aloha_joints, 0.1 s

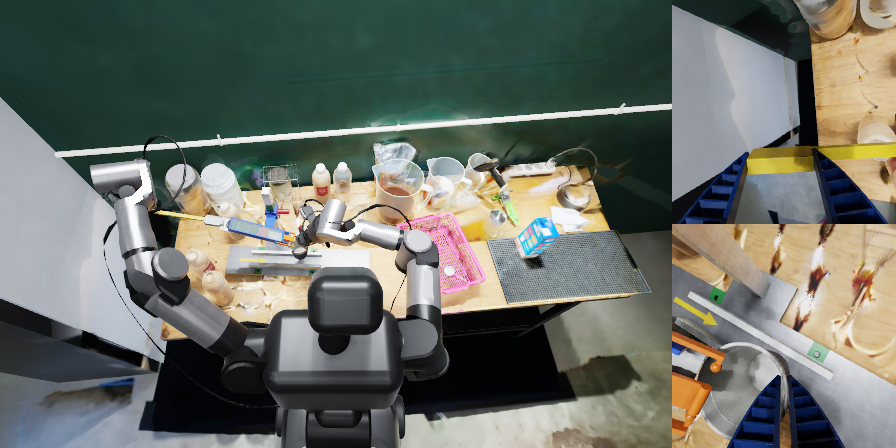R joints -87 -28 62 -84 108 -71 139, 445 102 161, 27 35 -90, 44 -87 -21, 6. L joints 31 143 23 -45 -57 -78 -66, 433 604 438, 28 39 -88, 3 -92 -40, 55. Camera -181 -18 1344, 51 1 -86, -1 -100 -2
[0.533, 2.494, 0.394, -0.793, -1.003, -1.363, -1.155, 0.54, -1.523, -0.497, 1.087, -1.459, 1.889, -1.241, 2.428, 0.06]

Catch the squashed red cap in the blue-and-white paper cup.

[0.500, 2.517, 0.382, -0.859, -1.034, -1.344, -1.193, 0.38, -1.523, -0.497, 1.087, -1.459, 1.889, -1.241, 2.428, 0.00]
